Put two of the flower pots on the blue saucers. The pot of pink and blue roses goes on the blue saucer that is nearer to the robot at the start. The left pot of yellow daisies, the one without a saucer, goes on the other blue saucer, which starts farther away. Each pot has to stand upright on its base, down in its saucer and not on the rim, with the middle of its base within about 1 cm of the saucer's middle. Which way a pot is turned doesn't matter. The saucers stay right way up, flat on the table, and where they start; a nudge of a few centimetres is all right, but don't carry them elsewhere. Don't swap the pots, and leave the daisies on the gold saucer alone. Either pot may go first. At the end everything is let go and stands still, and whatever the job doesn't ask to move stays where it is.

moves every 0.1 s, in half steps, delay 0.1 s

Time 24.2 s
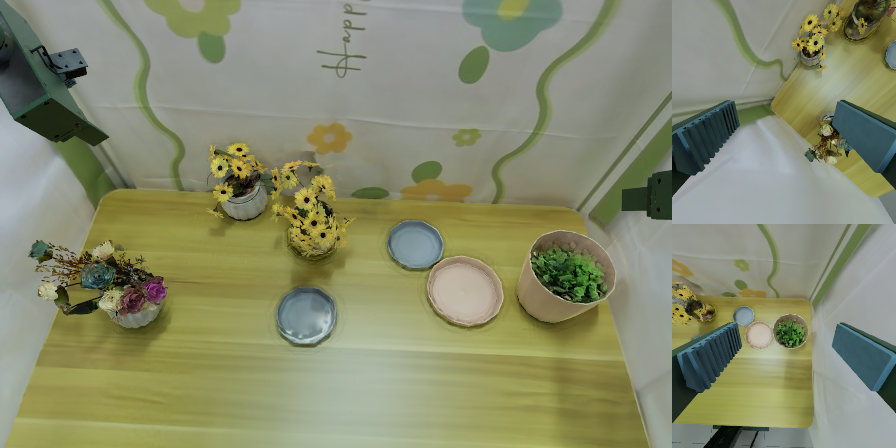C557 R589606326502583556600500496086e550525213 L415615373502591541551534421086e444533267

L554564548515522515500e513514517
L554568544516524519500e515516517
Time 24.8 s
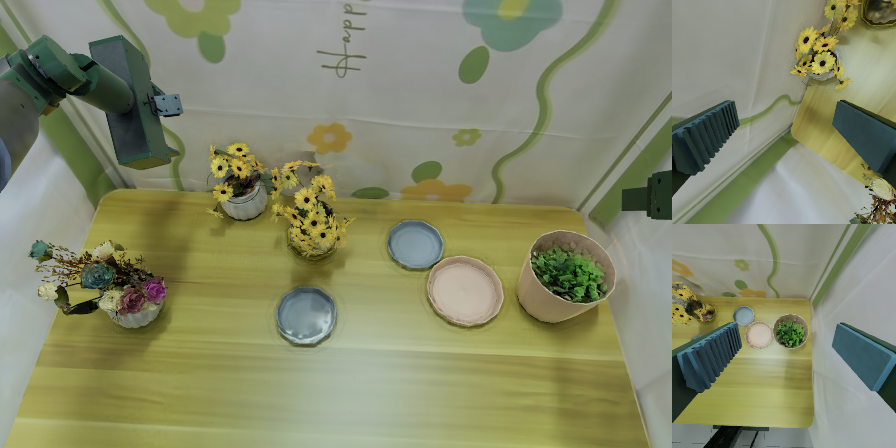C557 R589606326502583556600500496086e550525213 L433637386499583556520555419086e447537273

L538574497512516525500e515518517
L533572487510518527500e513518517
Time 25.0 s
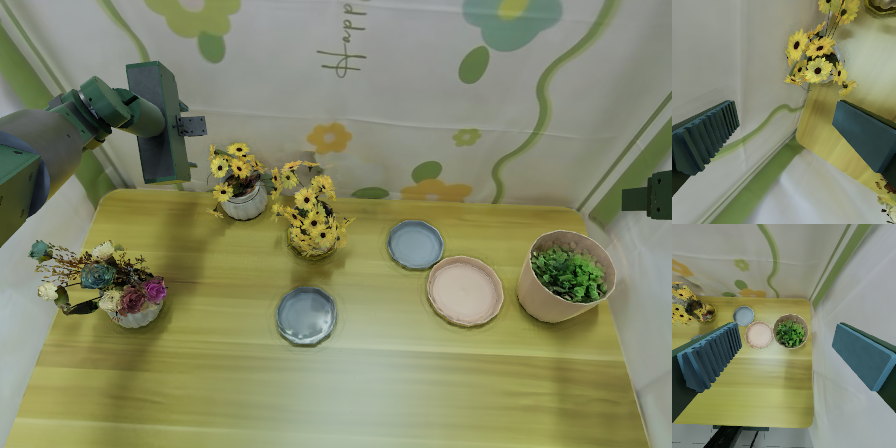C557 R589606326502583556600500496086e550525213 L438645387496580560509560421086e448539275

L524570476508514527500e513518517
L516564469506512530500e511518517
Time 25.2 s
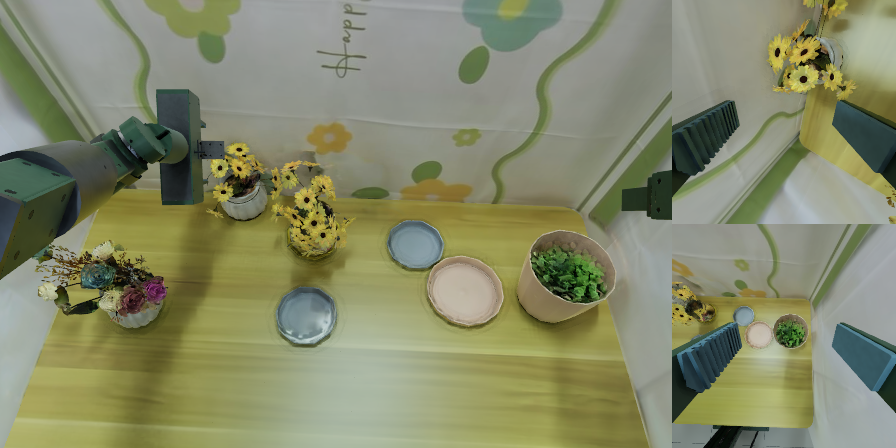C557 R589606326502583556600500496086e550525213 L442653385493577564497563423086e449541277

L505560461504508530500e511518515
L500554454502510532500e513516513
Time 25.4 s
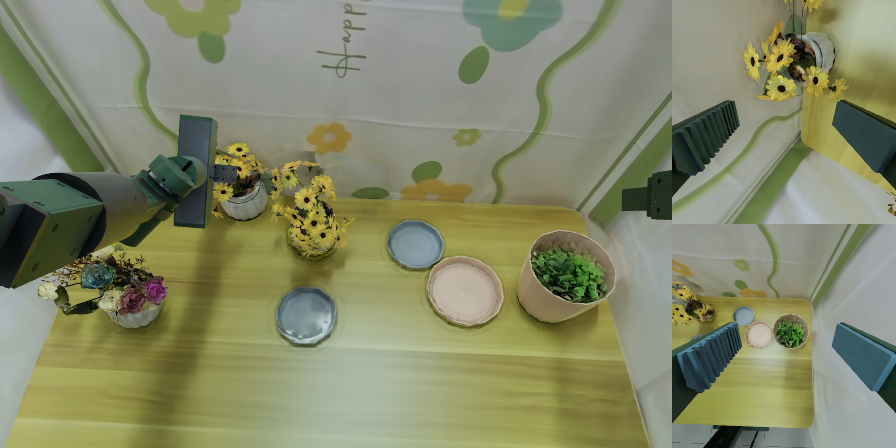C557 R589606326502583556600500496086e550525213 L444660382487574566487564424086e450543279

L496546450502512532500e511516513
L492538448502510532500e509514511
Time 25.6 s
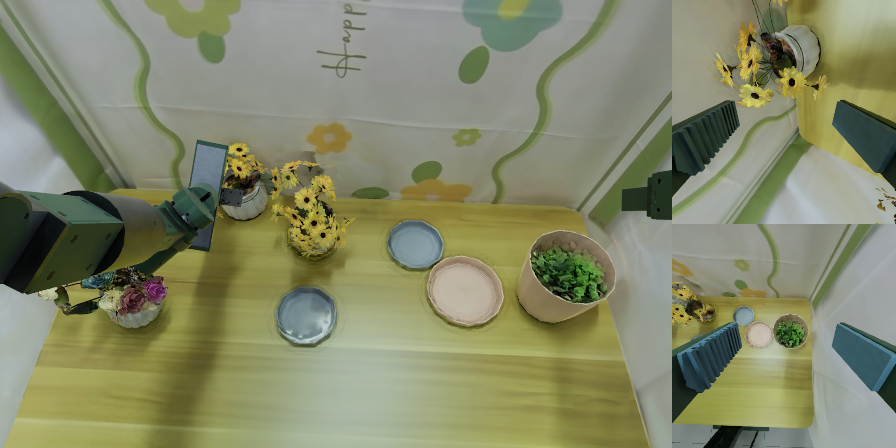C557 R589606326502583556600500496086e550525213 L444666376481572567476563426086e451544280

L488530449500510532500e509514511
L484524451498508530500e509512509
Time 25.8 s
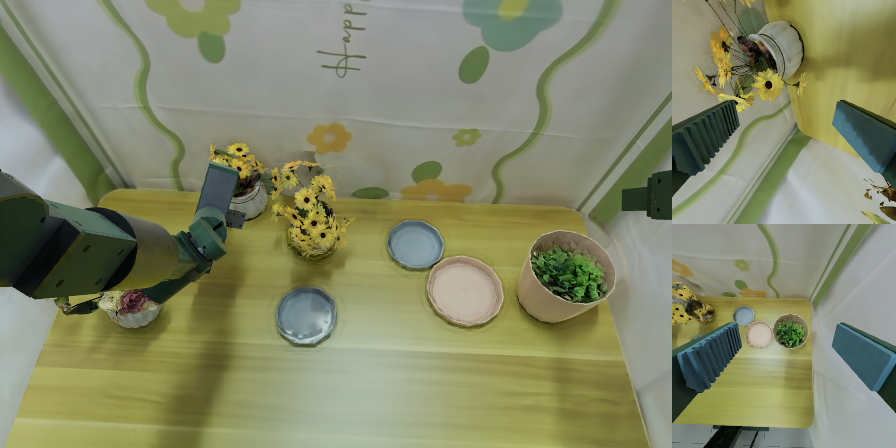C557 R589606326502583556600500496086e550525213 L443669371476569568466559427086e452546282

L482518453498508528500e509512509
L483512457500506524500e507510508
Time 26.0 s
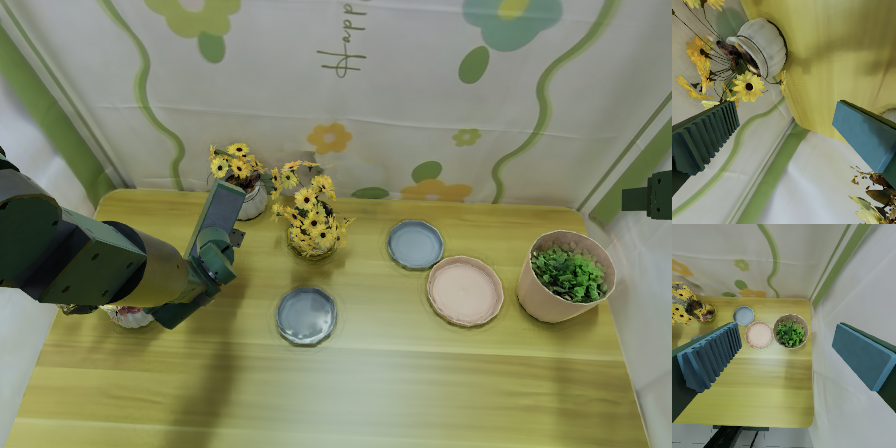C557 R589606326502583556600500496086e550525213 L442672366471567568457555428086e452547283

L483508465500506520500e506510506
L486504473499504518500e506508504
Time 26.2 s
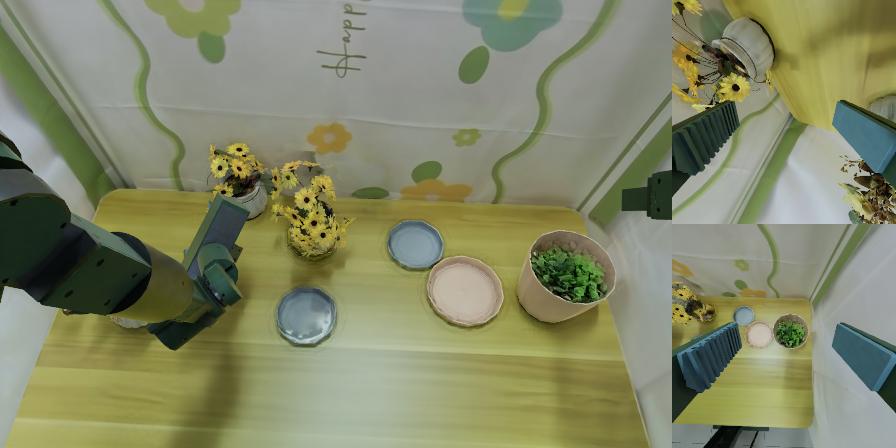C557 R589606326502583556600500496086e550525213 L440673361467565569451551429086e453548284

L490502481499502514500e504506502
L493500489501502508500e504504500
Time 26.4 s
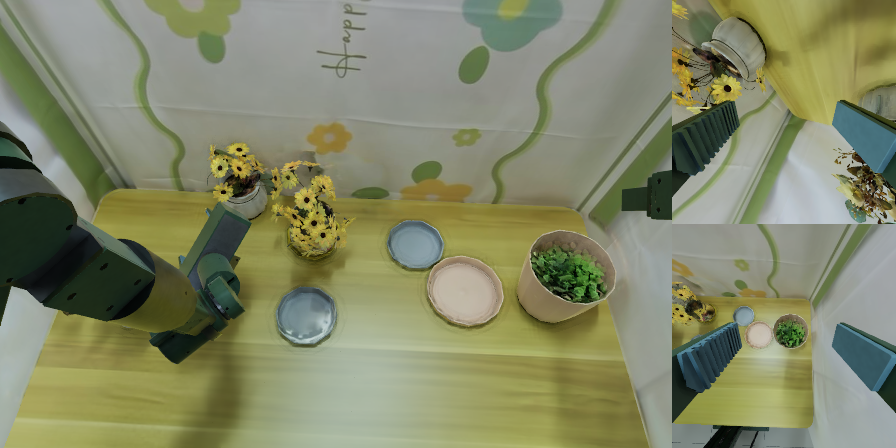C557 R589606326502583556600500496086e550525213 L439674359464563568448547429086e453548285

L494498496e504502498
L496498500
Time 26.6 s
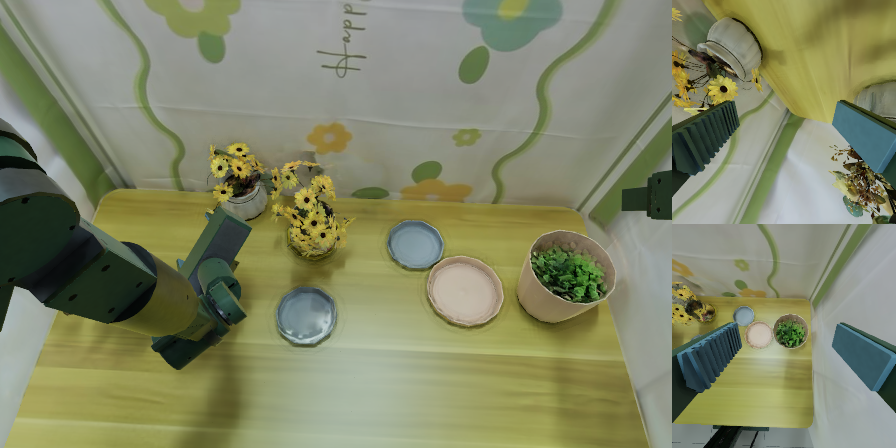C557 R589606326502583556600500496086e550525213 L439674357463563568447546429086e453549285

hold
L496498500
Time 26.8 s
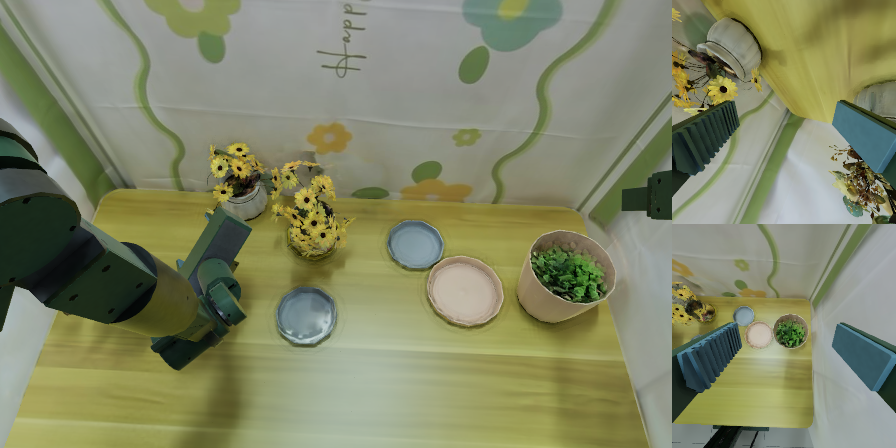C557 R589606326502583556600500496086e550525213 L439674357463563568446546429086e453549285

L496498500
L498496500
L498496500
L496498500
L496498500
L496498500
L496498500
L496498500
L496498500
L498496500
L498496500
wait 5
L500502504e498502506
L505506508500498502500e494508521
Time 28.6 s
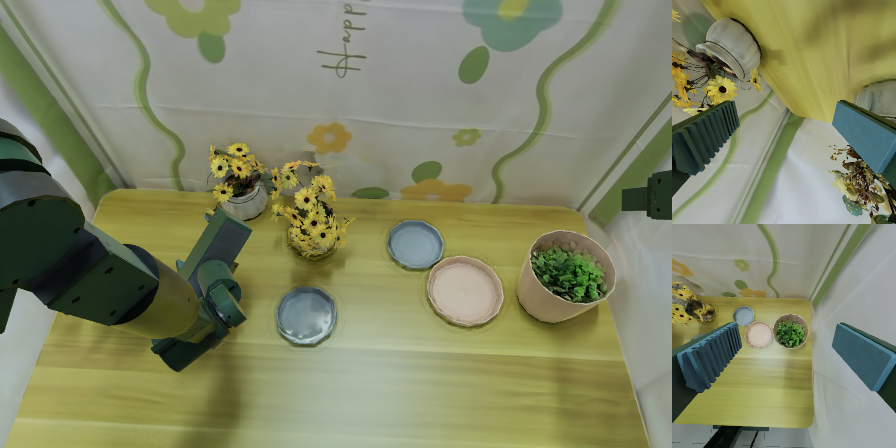C557 R589606326502583556600500496086e550525213 L438674357463562569446546429086e453549285

L507510511502496504500e491518537
L509518515504492504500e490528553
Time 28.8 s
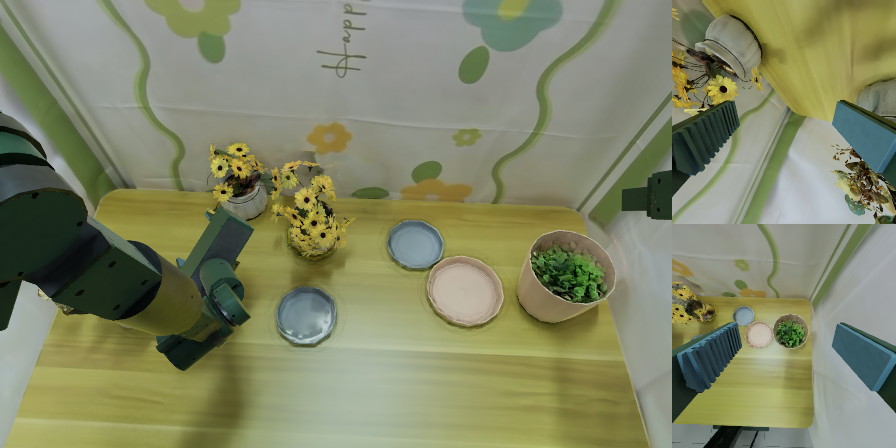C557 R589606326502583556600500496086e550525213 L439675358461561569446545429086e453551288

L507526513502490506500e487540565
L503532508501486510500e482552576
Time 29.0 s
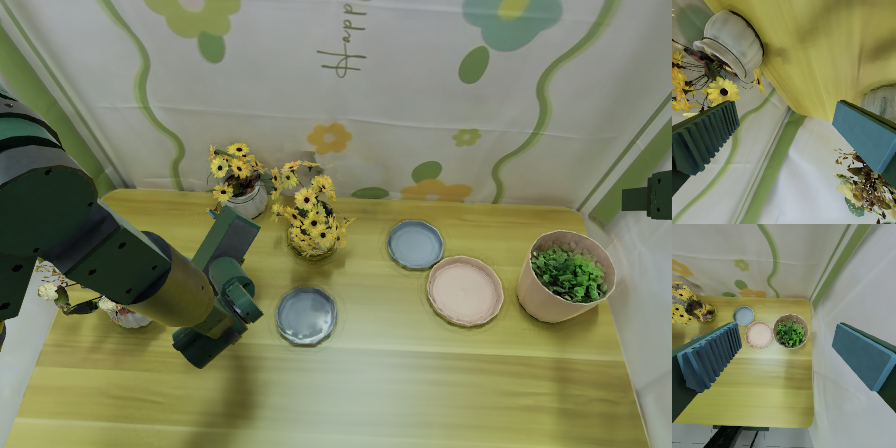C557 R589606326502583556600500496086e550525213 L440676360458559569447546428086e452554294

L494536502499480512500e480566582
L485542491497476514500e478576584
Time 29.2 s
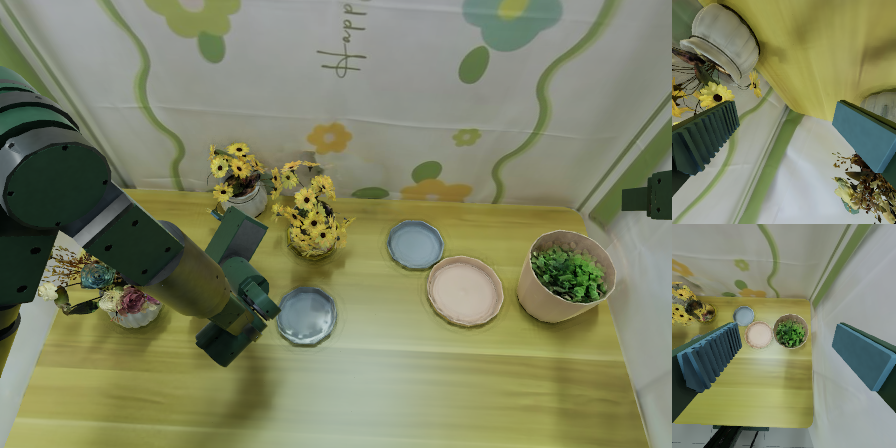C557 R589606326502583556600500496086e550525213 L440679361451557566450544425086e450560302

L478546478493474519500e476588582
L469548466488472523500e476596578
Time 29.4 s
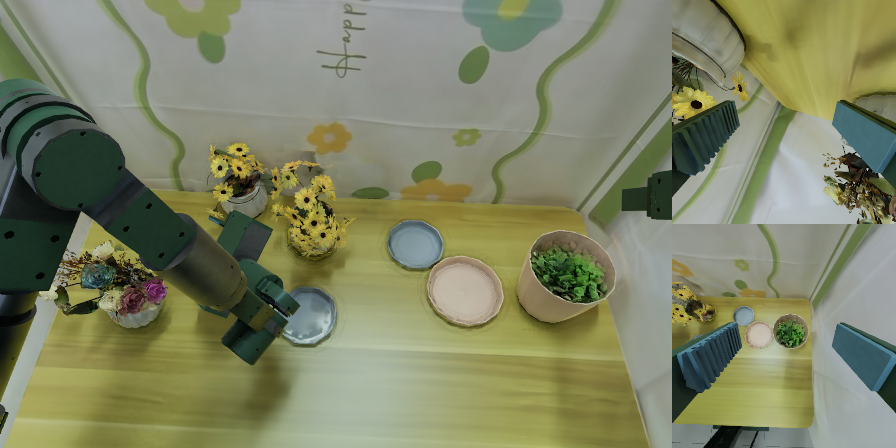C557 R589606326502583556600500496086e550525213 L438684360442554561454540421086e447568311

L464546453484470523500e473600570
L461542443482470525500e473602560
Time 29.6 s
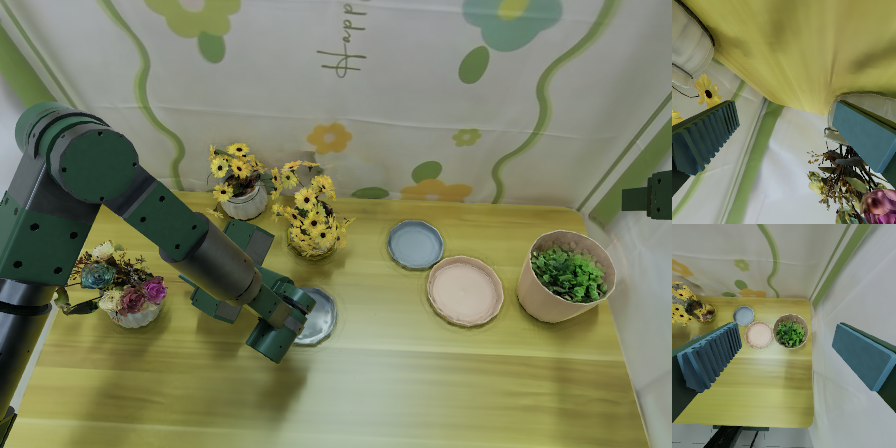C557 R589606326502583556600500496086e550525213 L434688356431551551460532414086e444579319

L463536439478472528500e476602550
L467530438476474526500e477596540
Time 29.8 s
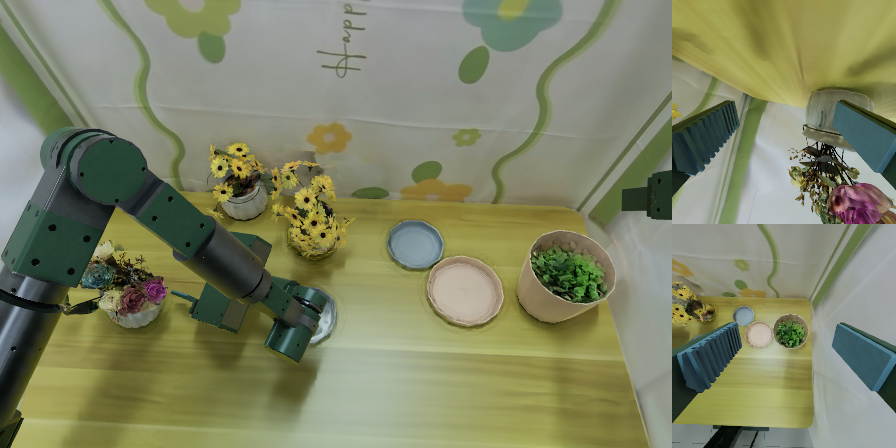C557 R589606326502583556600500496086e550525213 L430692350421546539467522408086e442589325

L469524442478478524500e478586530
L476516452481482519500e482570521
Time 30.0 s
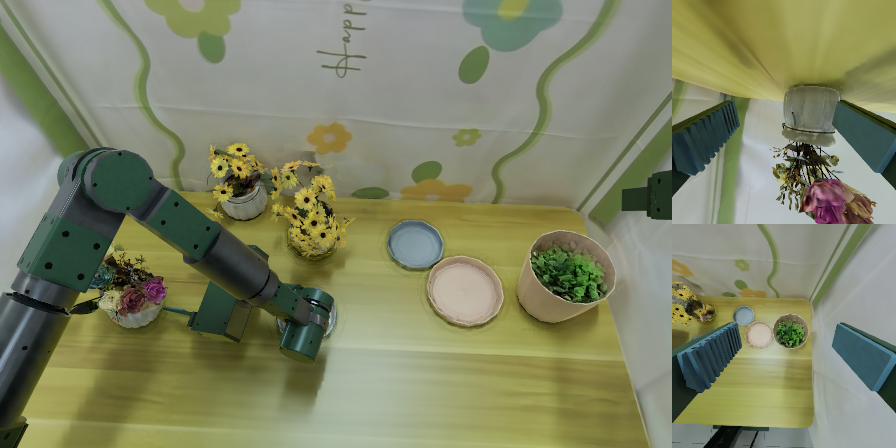C557 R589606326502583556600500496086e550525213 L426694344413541528475511404086e439599329

L483510463485486515500e487552513
L490506479491492509500e492530507
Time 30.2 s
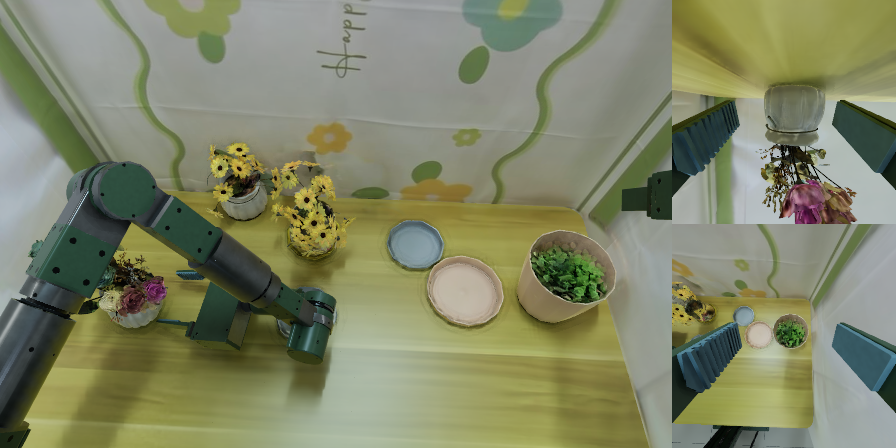C557 R589606326502583556600500496086e550525213 L424696339409536520480503402086e438606331

L497504492e496512502
hold
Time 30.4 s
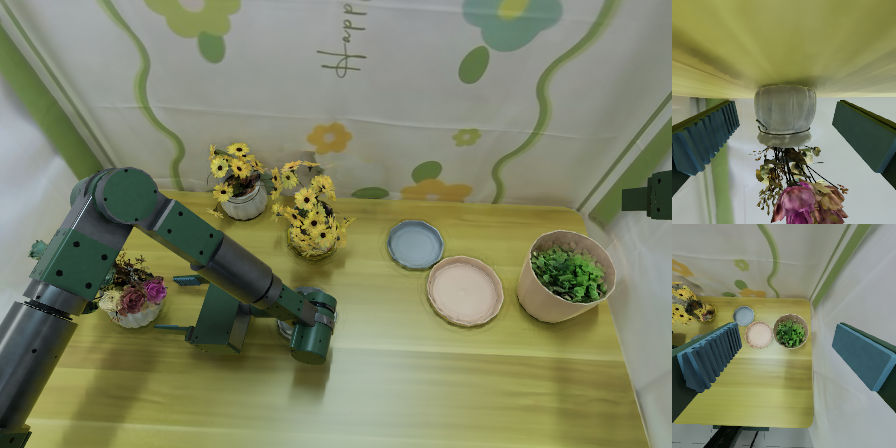C557 R589606326502583556600500496086e550525213 L423696337408535517482500402086e437608332

hold
hold
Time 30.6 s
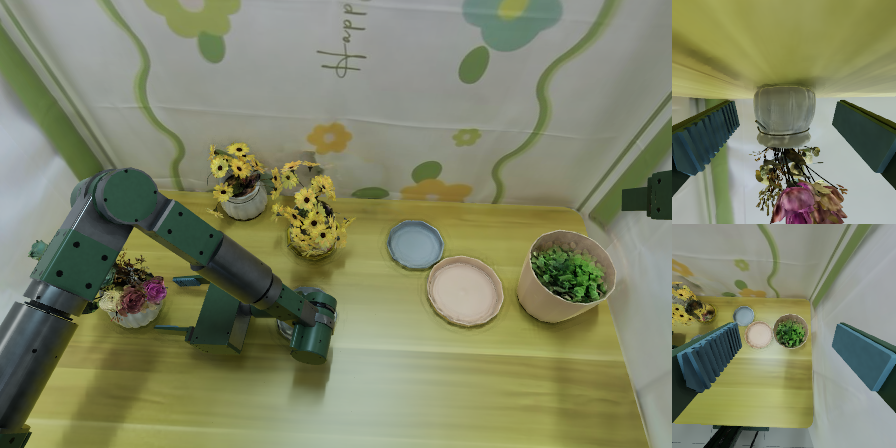C557 R589606326502583556600500496086e550525213 L423696337408535517482500402086e437609332

hold
L488500503
L476502504
L474502506
